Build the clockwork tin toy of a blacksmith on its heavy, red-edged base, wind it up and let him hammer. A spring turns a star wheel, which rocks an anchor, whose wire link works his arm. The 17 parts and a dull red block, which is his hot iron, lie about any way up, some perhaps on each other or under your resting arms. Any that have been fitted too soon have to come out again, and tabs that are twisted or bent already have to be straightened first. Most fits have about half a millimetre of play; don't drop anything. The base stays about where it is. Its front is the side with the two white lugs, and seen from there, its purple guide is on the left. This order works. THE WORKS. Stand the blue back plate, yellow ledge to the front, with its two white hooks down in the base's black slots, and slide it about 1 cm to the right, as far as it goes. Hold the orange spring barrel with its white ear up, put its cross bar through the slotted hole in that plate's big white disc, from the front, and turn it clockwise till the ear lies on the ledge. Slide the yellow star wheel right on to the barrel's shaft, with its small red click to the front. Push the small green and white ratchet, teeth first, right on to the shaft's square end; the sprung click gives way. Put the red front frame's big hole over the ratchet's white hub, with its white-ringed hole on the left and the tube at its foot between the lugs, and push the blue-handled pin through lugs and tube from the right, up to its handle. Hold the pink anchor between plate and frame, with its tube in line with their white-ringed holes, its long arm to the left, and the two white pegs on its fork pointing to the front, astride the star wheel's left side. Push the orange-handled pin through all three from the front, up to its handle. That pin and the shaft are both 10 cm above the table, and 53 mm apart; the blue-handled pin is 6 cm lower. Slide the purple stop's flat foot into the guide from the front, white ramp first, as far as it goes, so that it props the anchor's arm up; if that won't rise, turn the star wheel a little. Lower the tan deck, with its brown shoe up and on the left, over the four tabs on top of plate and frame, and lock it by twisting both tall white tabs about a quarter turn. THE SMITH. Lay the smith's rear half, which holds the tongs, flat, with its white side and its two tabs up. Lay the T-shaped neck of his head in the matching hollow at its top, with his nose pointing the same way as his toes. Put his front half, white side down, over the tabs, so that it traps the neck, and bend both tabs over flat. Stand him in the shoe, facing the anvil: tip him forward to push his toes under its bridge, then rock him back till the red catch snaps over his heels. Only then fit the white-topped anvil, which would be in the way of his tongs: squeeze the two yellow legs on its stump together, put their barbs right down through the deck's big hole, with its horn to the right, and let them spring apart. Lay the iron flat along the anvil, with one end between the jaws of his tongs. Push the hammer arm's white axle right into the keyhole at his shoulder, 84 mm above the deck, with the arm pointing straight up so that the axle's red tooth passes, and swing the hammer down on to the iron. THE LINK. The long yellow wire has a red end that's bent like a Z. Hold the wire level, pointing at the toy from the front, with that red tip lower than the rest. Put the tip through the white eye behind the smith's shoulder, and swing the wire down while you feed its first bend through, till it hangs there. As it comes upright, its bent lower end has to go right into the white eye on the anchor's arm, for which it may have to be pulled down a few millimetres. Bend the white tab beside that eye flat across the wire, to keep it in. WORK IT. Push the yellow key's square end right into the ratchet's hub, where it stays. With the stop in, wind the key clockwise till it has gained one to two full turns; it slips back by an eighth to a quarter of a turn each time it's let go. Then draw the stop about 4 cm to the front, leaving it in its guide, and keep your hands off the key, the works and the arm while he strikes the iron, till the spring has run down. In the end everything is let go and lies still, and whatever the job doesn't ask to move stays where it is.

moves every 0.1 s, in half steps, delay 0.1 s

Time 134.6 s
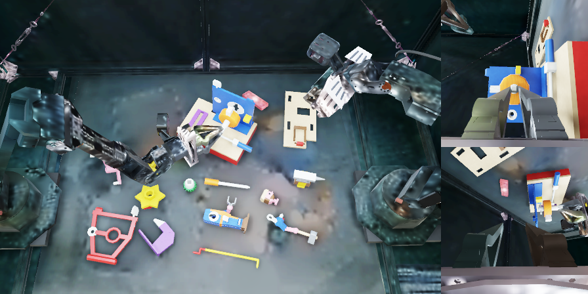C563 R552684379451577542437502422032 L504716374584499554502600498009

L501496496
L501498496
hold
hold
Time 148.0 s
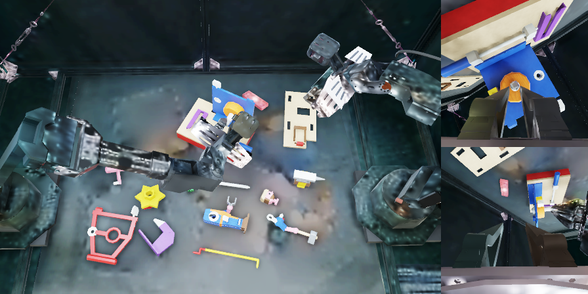C563 R552684379451577542437502422032 L510715377522545587421455543016

L504484501
L506484503
L507482501
L507482501
L507482501
L507482501
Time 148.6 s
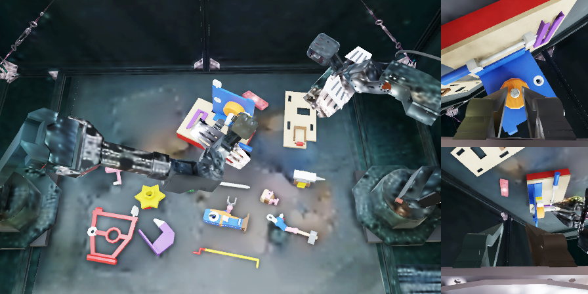C563 R552684379451577542437502422032 L509717378520545587421455542018

L506486500
L503488500
L503492500
L500494500
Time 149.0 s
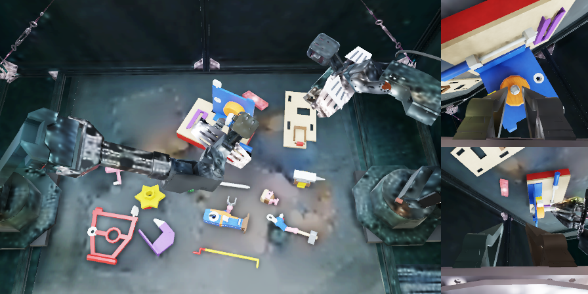C563 R552684379451577542437502422032 L509715378521545587421455542018

L500494500
L501494499
L500496500
hold
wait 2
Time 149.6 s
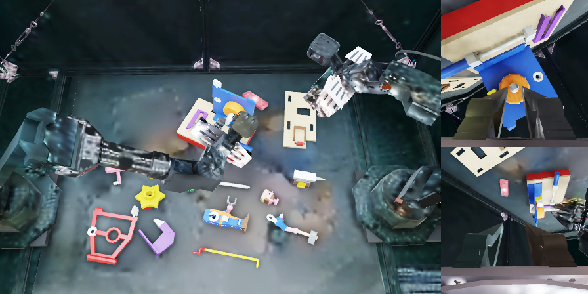C563 R552684379451577542437502422032 L510715378521544587421455542018

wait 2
L495488475
L489480455
L490482450
L492456452
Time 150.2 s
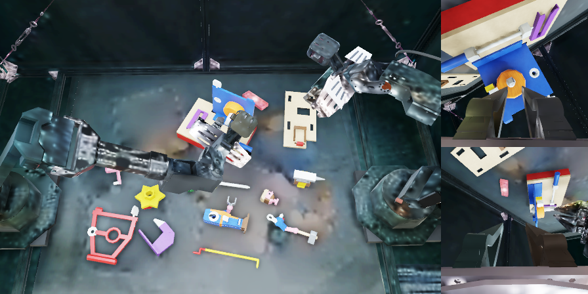C563 R552684379451577542437502422032 L509712375521544587420456541018

L489426460
L492440474
L497470483
L503498489
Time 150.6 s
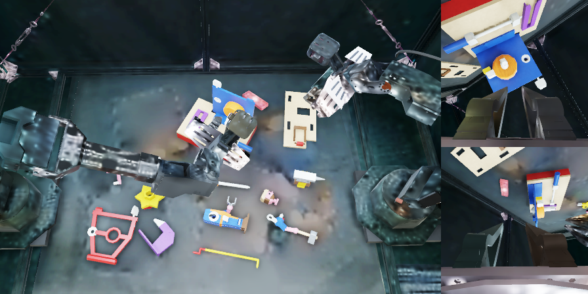C563 R552684379451577542437502422032 L507702371521544587420456541018

L503502489
L504502490
L504502490
L503504492
L501504493
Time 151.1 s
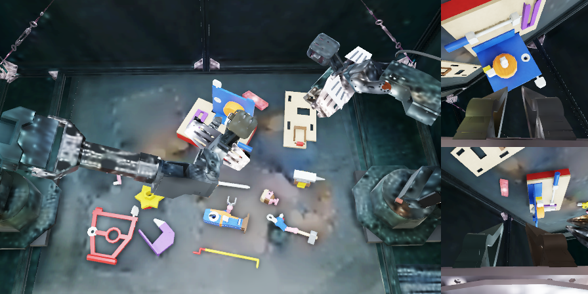C563 R552684379451577542437502422032 L507701370521544587420456541018

L501502496
L500504497
hold
hold
hold
L500504500
L500504500
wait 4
L510466504501504493536
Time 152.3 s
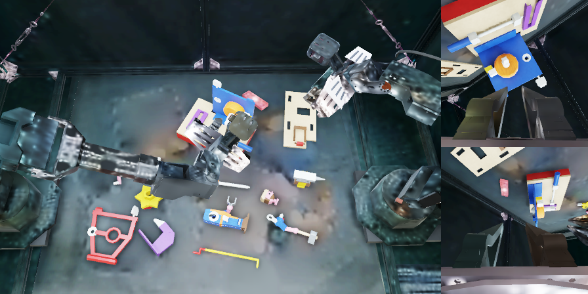C563 R552684379451577542437502422032 L507701369521544587421456542018

L520424509500510486536
L534416512502516473523
L542422514502520462505
L547442516500522460500
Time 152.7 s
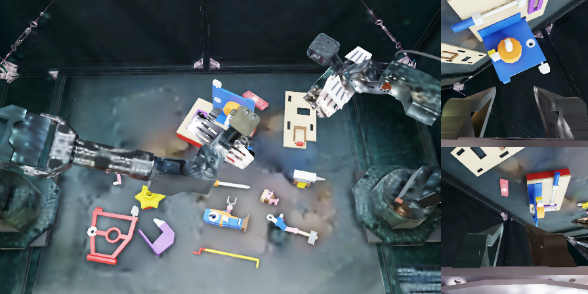C563 R552684379451577542437502422032 L512693368532542585420463548054

L544456516499524465500
L541466507496528467500
L538468502495530469500
L535472493492532472500
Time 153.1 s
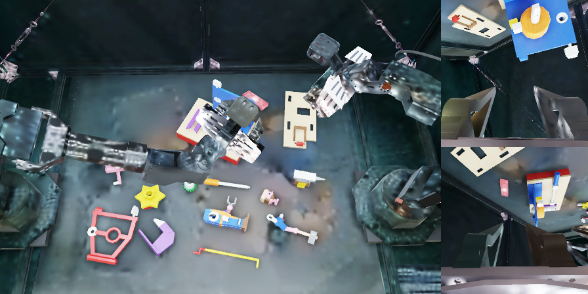C563 R552684379451577542437502422032 L521688368553534578423482561054

L533476488489534474500
L526482483487534479500
L523488480485534481500
L517494472482536487500
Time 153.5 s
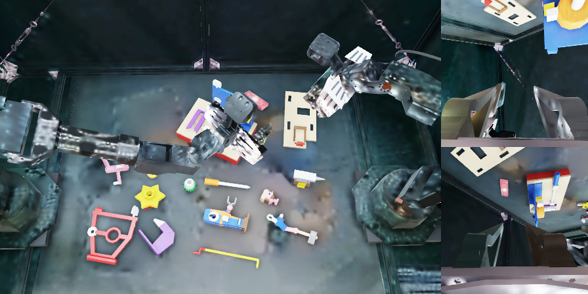C563 R552684379451577542437502422032 L528686364573530562436498577054

L512502469479536490500
L503510466477534494500
L496514465477534500500
L485522462475532505500
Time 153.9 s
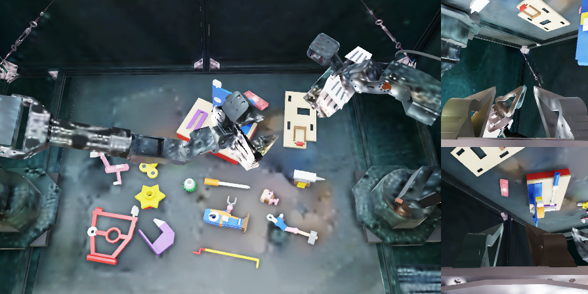C563 R552684379451577542437502422032 L531688356586533540454514588054

L478528460473532510500
L468536462473528515500
L459540464473526518500
L451544467472522522500
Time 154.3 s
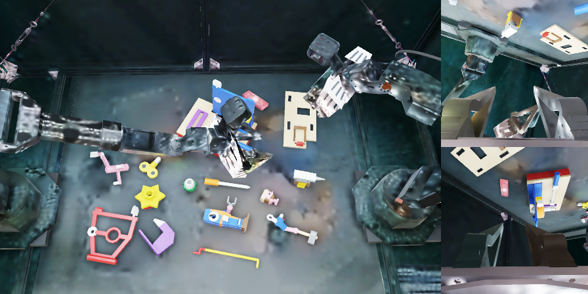C563 R552684379451577542437502422032 L528694348589543516471526592054

L445546470472520525500
L439546473474516528500
L432550477480516534500
L451530487490510524500
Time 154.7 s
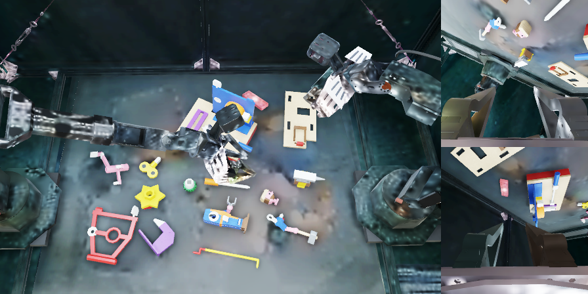C563 R552684379451577542437502422032 L520703341582558496476540589054

L446532494490506524500
L436536492487506527500
L446528497487504521500
L442528498487502524500
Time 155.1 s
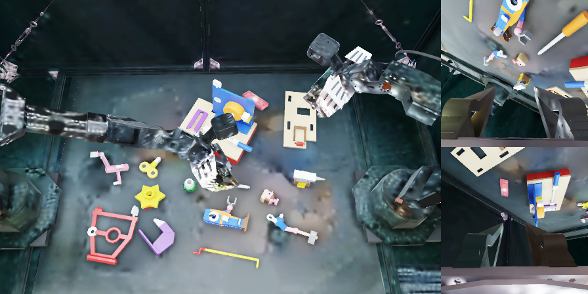C563 R552684379451577542437502422032 L511709337571569487476542588054

L432532497486500528500
L442528498488500525500
L438528502490498527500
L428532504488496531500
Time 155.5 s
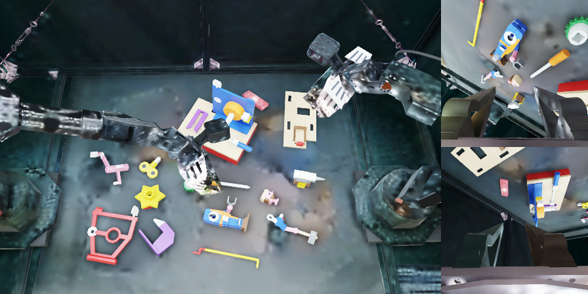C563 R552684379451577542437502422032 L502715335559578480470544585054

L438524505491498525500
L434524504491496528500
L424526505491494531500
L435522505493496527500
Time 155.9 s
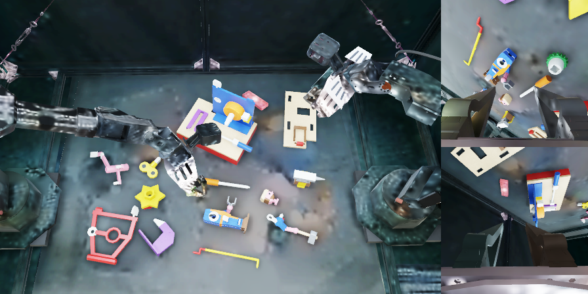C563 R552684379451577542437502422032 L491719335545586477462542582054

L431522509494494528500
L422524509494492534500
L433518509496492527500
L432518511497492528500
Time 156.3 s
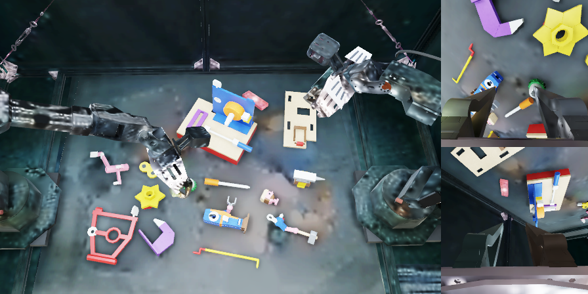C563 R552684379451577542437502422032 L480723335530592475453537580054

L431516509497492528500
L432514511497492528500
L452510508498494518500
L459508507498494516500
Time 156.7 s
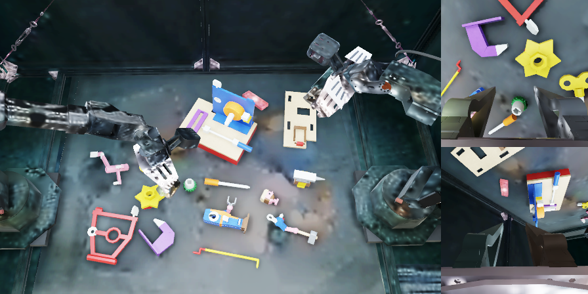C563 R552684379451577542437502422032 L470725337516595475446530578054

L462508507497494514500
L460508505498494516500
L465506507498492513500
L469506505499494510500
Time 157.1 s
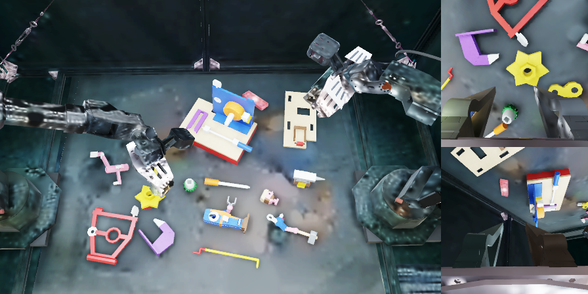C563 R552684379451577542437502422032 L465726337509597476442525578054

L472506505499494510500
L472508503497494511500
L472506503497494511500
L475506505499494510500
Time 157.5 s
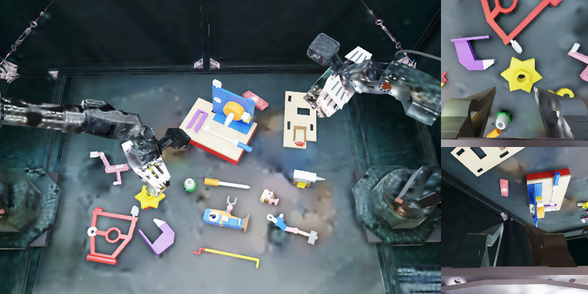C563 R552684379451577542437502422032 L462727338505597476440522577054

L479504504499496507500
L486504503
L489502503
L490504501
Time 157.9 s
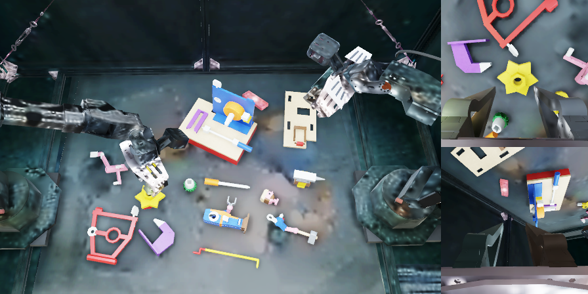C563 R552684379451577542437502422032 L461727338503597476439520577054

L490504501
L490504501
L493502501
L494500500
hold
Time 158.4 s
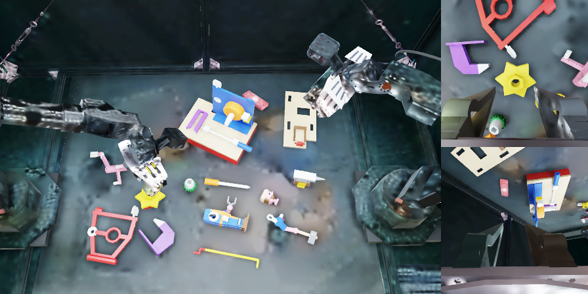C563 R552684379451577542437502422032 L460727339502597476438520576054

hold
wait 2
L501516496
L501528493
L503534492
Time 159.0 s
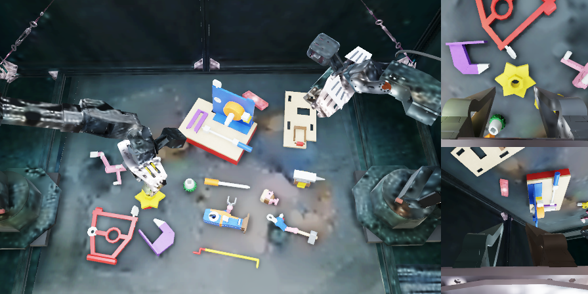C563 R552684379451577542437502422032 L459728339503597476437521575054

L500534492
L500528489
L500526489
L500524489
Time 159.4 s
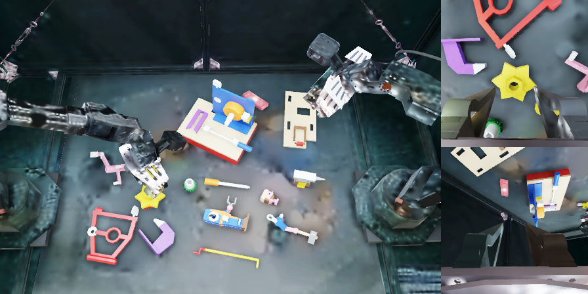C563 R552684379451577542437502422032 L460732338503597476436521574054

L499524487
L499524487
L499522487
L501516490
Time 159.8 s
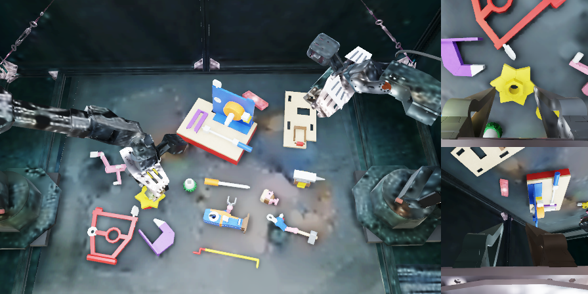C563 R552684379451577542437502422032 L460735338503597476436521574054

L500512492
L497510491
L499508493
L499508493
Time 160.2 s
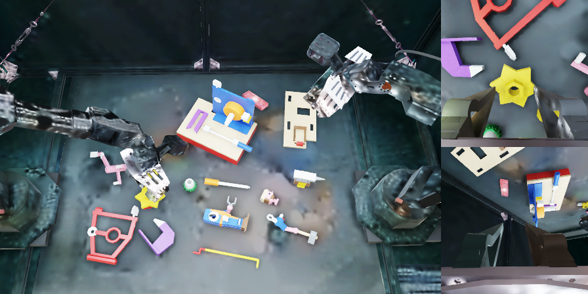C563 R552684379451577542437502422032 L460736337503597476436521574054

L500506494
L499504496
hold
hold
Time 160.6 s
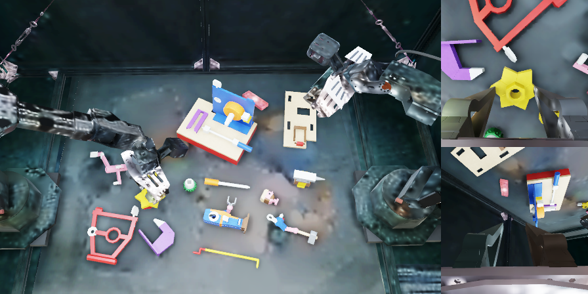C563 R552684379451577542437502422032 L460736337502597476437520575054

hold
L499500499500500500460
L500500500500500500460
L500500500500500500460
L500500500500500500475
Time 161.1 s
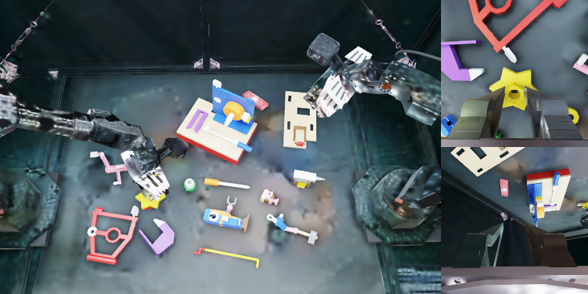C563 R552684379451577542437502422032 L460737337502597476437520575026

L500500500500500500475
L500500500500500500475
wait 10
R500500500500500500490 L500472500
R500500500500500500490 L500442500
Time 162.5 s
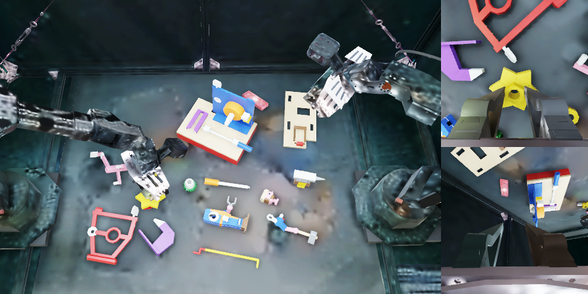C563 R552684379451577542437502422030 L459736336502597475437520575026

R500500500500500500494 L521420493494504494490
L543414486492510489490
L545430486490510487490
L551438478486516486490
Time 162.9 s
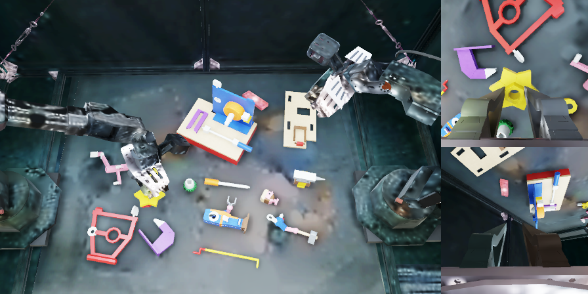C563 R552684379451577542437502422022 L461727334501596471440523577026

L562438472483522483490
L557448475486518486490
L555450471485520484490
L560446467482522481490
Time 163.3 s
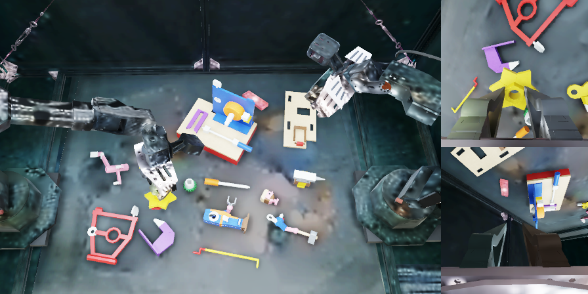C563 R552684379451577542437502422022 L469718330504593462452535581026

L550454474485518484490
R520486483 L544456476487516487490
R538470468 L543454478486516486490
R553458457 L544448473486518483490
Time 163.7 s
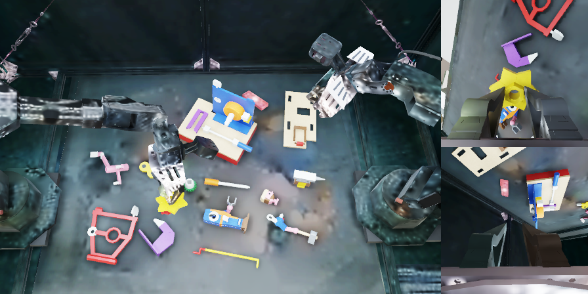C563 R554683378451576542437502422022 L476712325506588454465545582026

R537470469 L533462482490512487490
R523476458504490493500 L536454476487516484490
R516472442509482486500 L545442469483524480490
R506476452507484490500 L536450476486518483490
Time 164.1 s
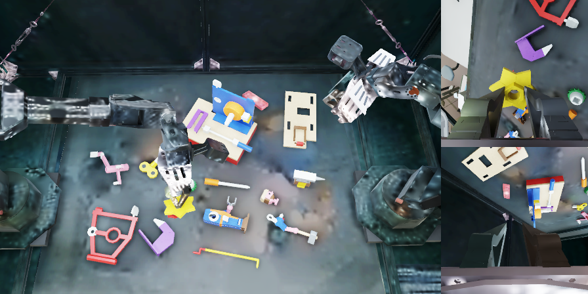C563 R560678372452577542437504422022 L481707321506585448475552581026

R478484457511480489500 L536446473486518480490
R456490464516476485500 L540438469483522477490
R434492450523468483500 L541428465482526473490
R428490447524468487500 L538428465482528473490
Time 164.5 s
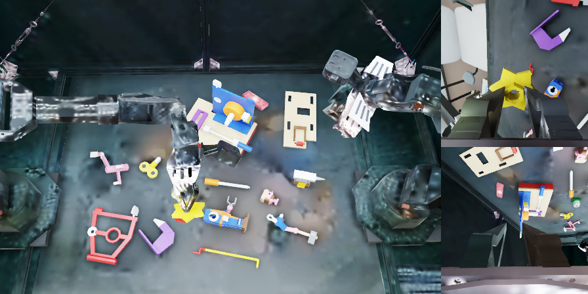C563 R557675363453578541450515415022 L487699315507578438494563578026

R448490464520476492500 L528444475486520480490
R451488461518478496500 L524446476486518480490
R447484457520480497500 L526440475486520477490
R448484453518478499500 L523442478487518479490
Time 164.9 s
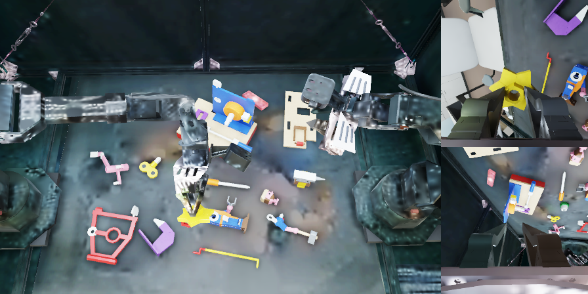C563 R547675356451576543464528411022 L491691311506571430511569572026

R451484444518478502500 L519444476487518479490
R451478442520478506500 L519442476486520477490
R454478439520478506500 L519442479487520476490
R457478433518476507500 L516442479487520476490
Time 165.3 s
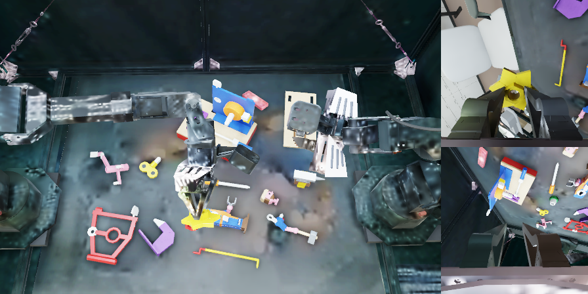C563 R539673346445571544476538410022 L493684307505566425527572564026

R458476432517478509500 L513442479487520476490
R460476428518478510500 L513440479486518477490
R464474423517478511500 L510454485490512484490
R468472422514478514500 L507468493494506489490
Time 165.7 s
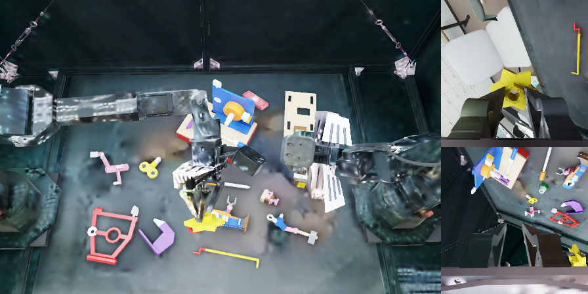C563 R532670334436564543487546412022 L495678303503560420541572556026

R471472419514478514500 L503476497497502491490
R482478448510484510500 L503478500497500491490
R485478445508484511500 L503478500499500493490
R484474438508484514500 L503478500497500494490
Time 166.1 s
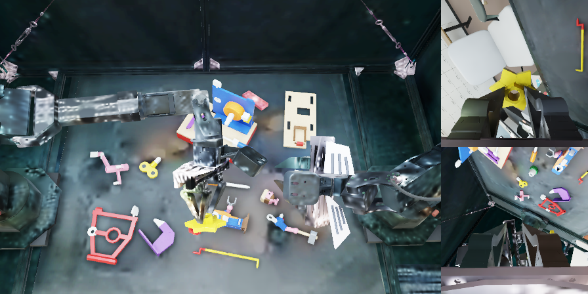C563 R528668322428558539495551414022 L495677303502559420543572555026

R481474418510478516500 L503478500
R488478439507484513500 L501484501
R491478442506486514500 L500488503
R491474433504484516500 L500490503
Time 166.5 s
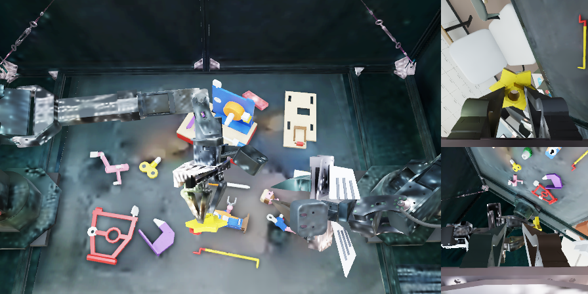C563 R525666311421550534500556417022 L496676302503558419544572554026

R491472416506478517500 L499492501
R493478439504484513500 L499494501
R472488452504486513500
R456496459501488513500
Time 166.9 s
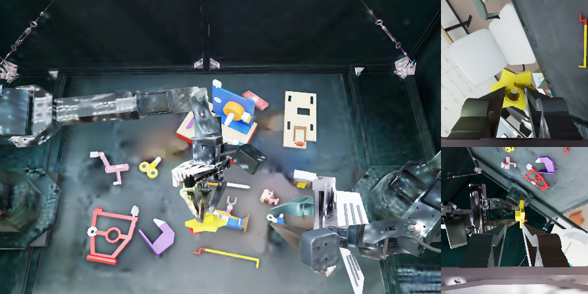C563 R523664299414544527505559419022 L496675302503558419544572554026

R452498463501488513500
R455500486501494510500
R459500501499498507500
R466500511
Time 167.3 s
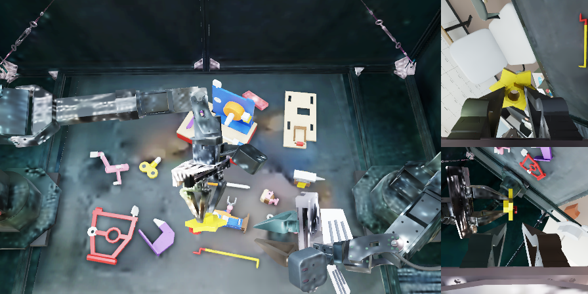C563 R516666294411540521508560421022 L496675302503558419544572554026

R472496511
R477496508
R480494508
R482492507
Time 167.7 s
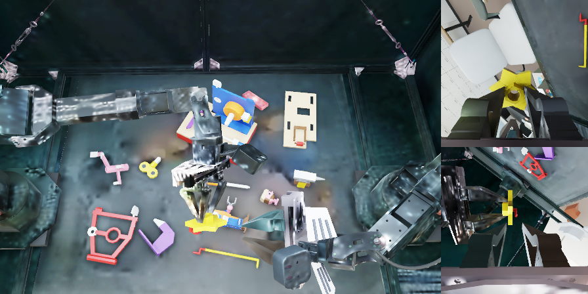C563 R511669295411540521509560420022 L496675302503558419544572554026

R483490508
R483490508
R486490506
R491488506
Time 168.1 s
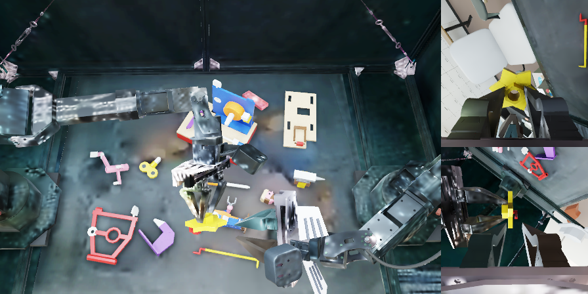C563 R509670296411540521509560420022 L496675302503558419544572554026

R497486503
R497484503
R497484503
R499484504
R499486504
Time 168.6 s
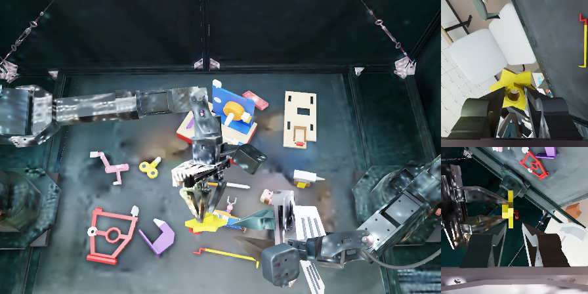C563 R508669296411540521508560420022 L496675302503558419544572554026

R500490503
R501492501
R501496501
R501496501
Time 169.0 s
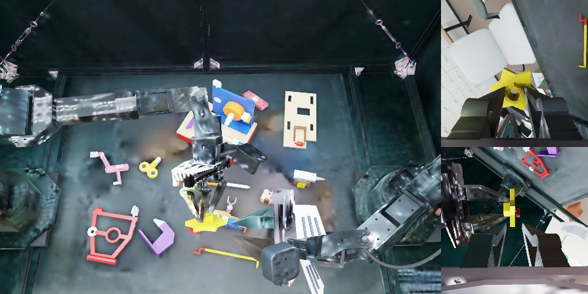C563 R508669296410539521507559420022 L496675302503558419544572554026

hold
hold
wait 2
R484506504503502497500
R472512505506504494500
